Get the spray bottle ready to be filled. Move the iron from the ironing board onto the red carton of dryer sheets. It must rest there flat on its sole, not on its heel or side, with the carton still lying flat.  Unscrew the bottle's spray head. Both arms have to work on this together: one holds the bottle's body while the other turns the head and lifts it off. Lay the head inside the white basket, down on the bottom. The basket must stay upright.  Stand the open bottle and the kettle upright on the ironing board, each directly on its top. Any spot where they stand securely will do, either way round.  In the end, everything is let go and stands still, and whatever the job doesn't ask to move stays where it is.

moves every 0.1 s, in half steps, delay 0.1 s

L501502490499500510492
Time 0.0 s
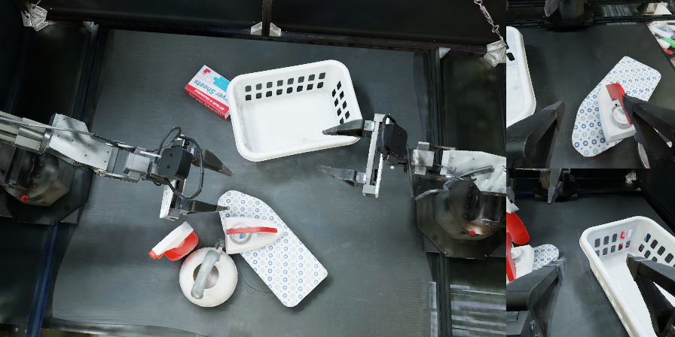C573 R536692315406527520519493598062 L493696297591540486486496401061

L505504480495502518493
L512500465494502528488
L513500455496502536491
L515500449498500540487
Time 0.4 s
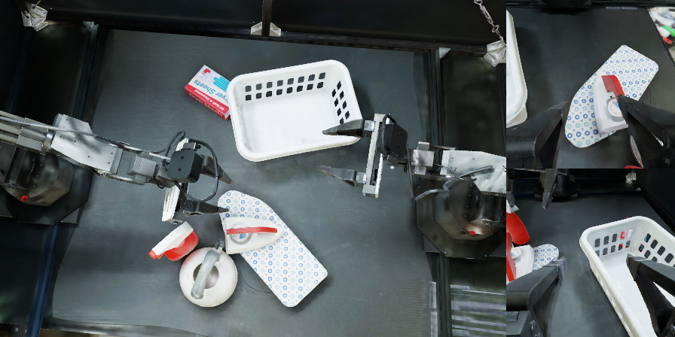C573 R536692315406527520519493598062 L493699294584553485488491401049

L515500449502496540492
L515500451506494540500
L513502455508494538500
L512496469505496524500
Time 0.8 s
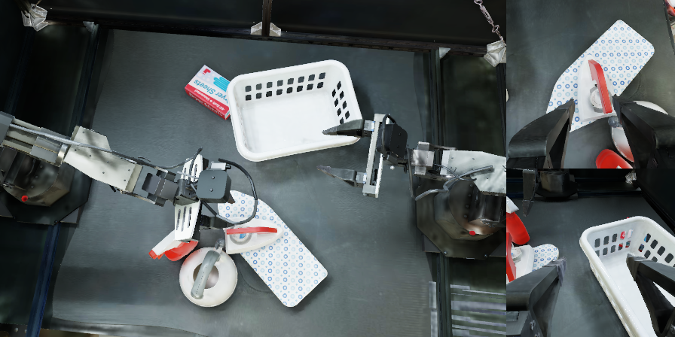C573 R536692315406527520519493598062 L494701286567573489494490401039

L511498477507494520500
L511500481507492520500
L511500479507492520500
L509494481503496512500
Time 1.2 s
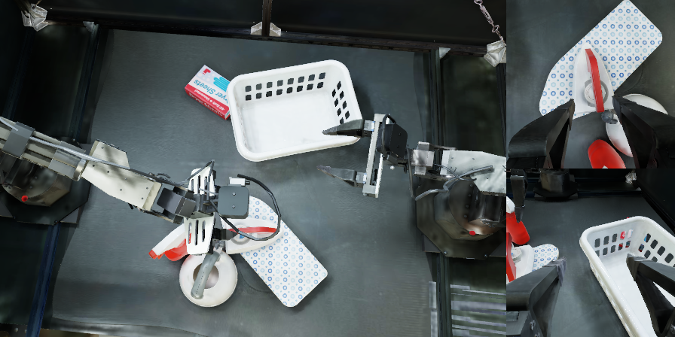C573 R536692315406527520519493598062 L496704283555584495501494400039

L509494487503494510500
L509496491505492512500
L509498491505492514500
L509500491505492514500
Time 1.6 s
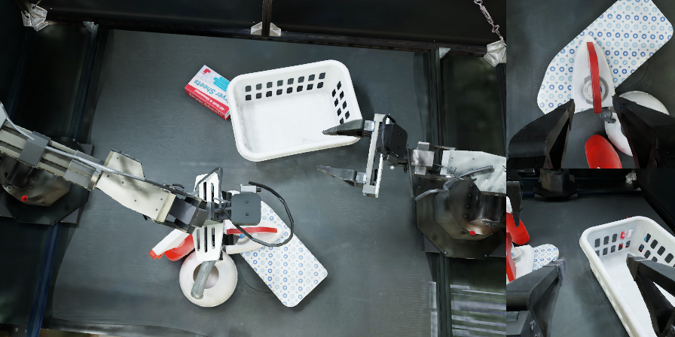C573 R536692315406527520519493598062 L496706282546589501506498400039

L508494494502494508500
L505488492
L505484492
L507482492
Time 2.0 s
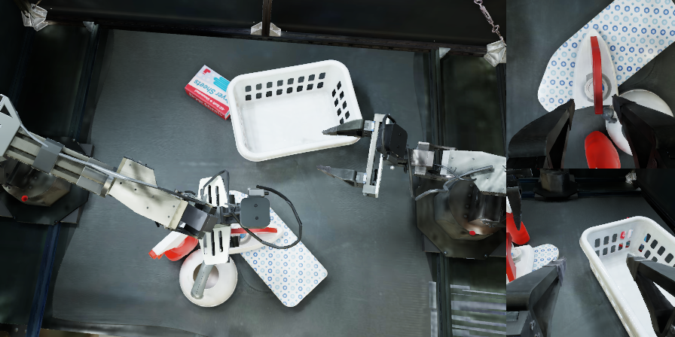C573 R536692315406527520519493598062 L496708282540592504509500400039

L507482492
L507482492
L504488494
L502492496
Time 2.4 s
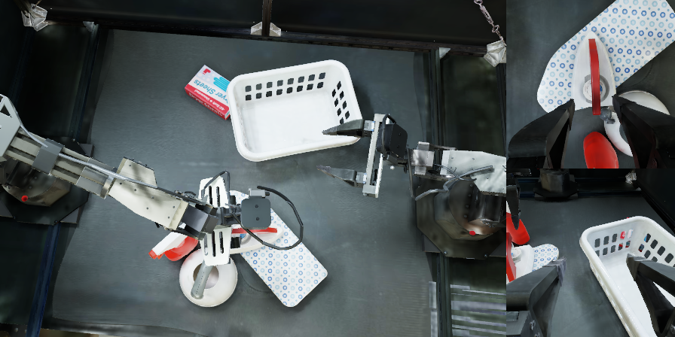C573 R536692315406527520519493598062 L497707282540591504509500400039

L502492498
L502492498
L502494500
L500494500
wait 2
L500496502
hold
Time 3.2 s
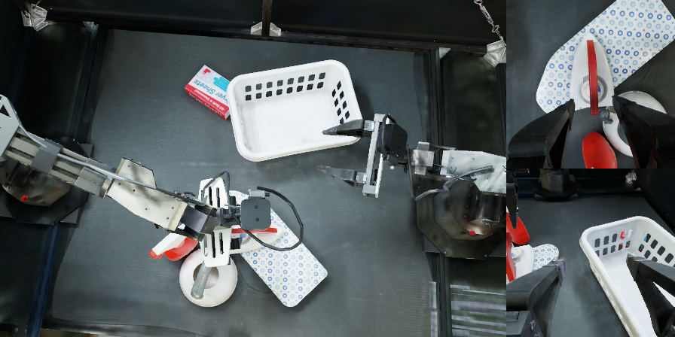C573 R536692315406527520519493598062 L497706281541591504509500400039

hold
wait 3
L514528501
L526556502
L534578504
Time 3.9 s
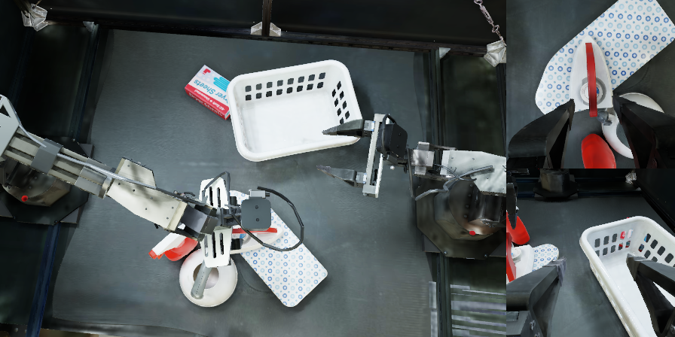C573 R536692315406527520519493598062 L499707281542591503509499400039

L526568506
L515540509502500504461
L506522508502500502461
L502514508502498502476
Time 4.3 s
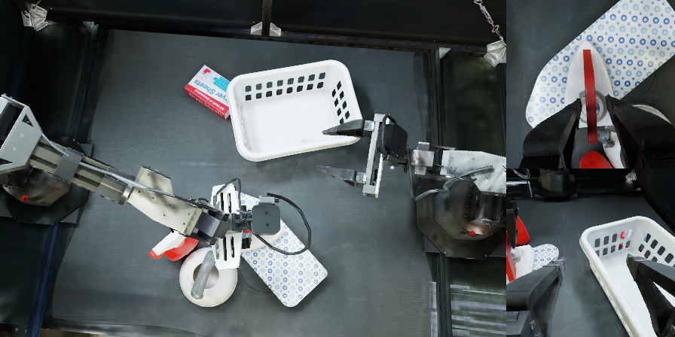C573 R536692315406527520519493598062 L502715281542591503508499400017

L502512506502498502491
L500514504502500502491
L500514504500500502491
L506494504
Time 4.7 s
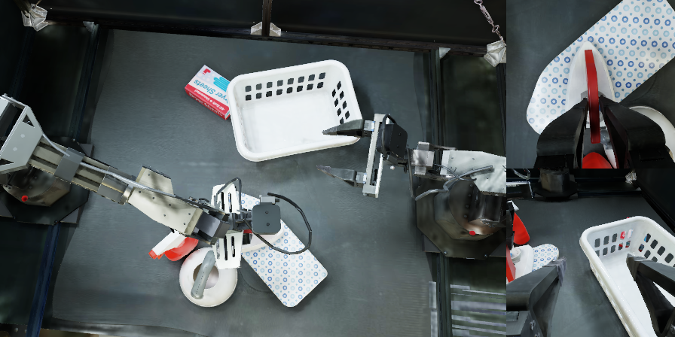C573 R536692315406527520519493598062 L502715281543590503508500400010

L510474501
L518448501
L526426502
L518446503
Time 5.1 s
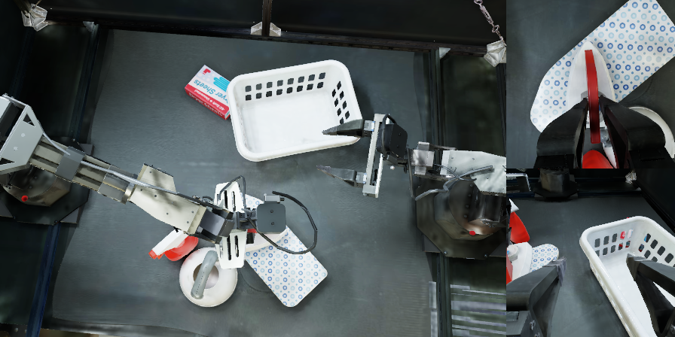C573 R536692315406527520519493598062 L504710281542591503508500400010

L508474503
L502492502
L504494502
L504494502
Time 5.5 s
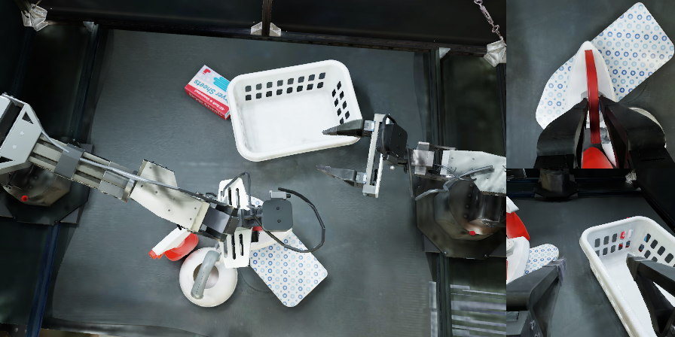C573 R536692315406527520519493598062 L506705281541591503509500400010

L502496502
L502498504
hold
hold
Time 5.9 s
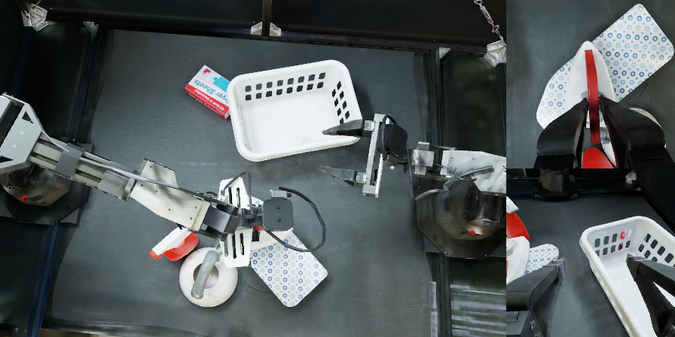C573 R536692315406527520519493598062 L506705281542591503509500400010

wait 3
L487484521500494500491
L475470542500486500491
L464458558500482500491
L456454567500480500491
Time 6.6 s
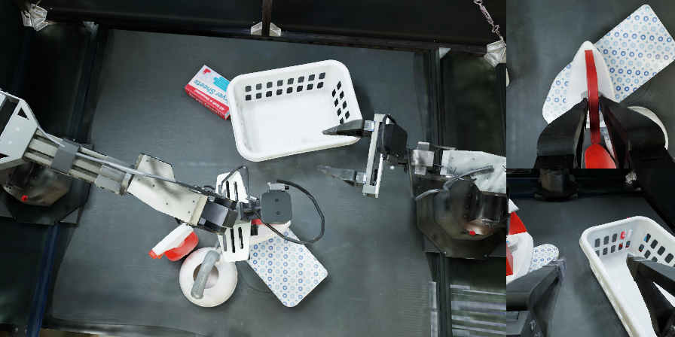C573 R536692315406527520519493598062 L504702285541591505513500401010

L454454567500478500491
L465470546500486500491
L465474546500486498491
L457476553500484500491
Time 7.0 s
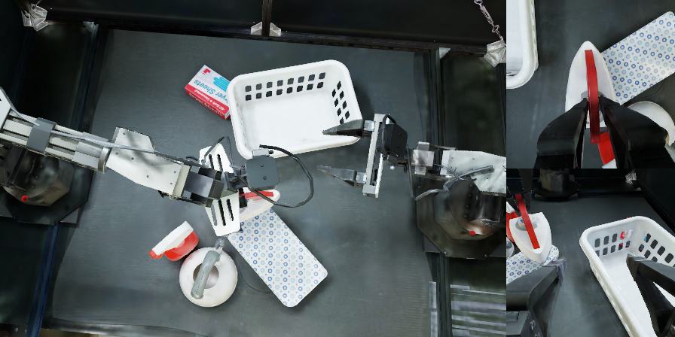C573 R536692315406527520519493598062 L499695295540591509523500403010

L452468565500480500491
L463478550500486500491
L461484551500484500491
L455488555500484500491
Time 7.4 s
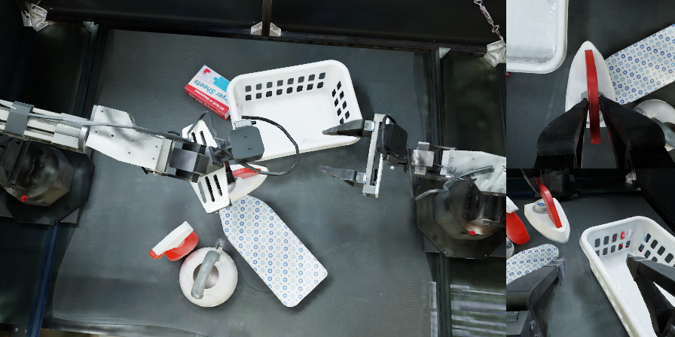C573 R536692315406527520519493598062 L493691304540591513532499405010

L448486567500480500491
L461492553500484500491
L459498551500484500491
L453502555500484502491
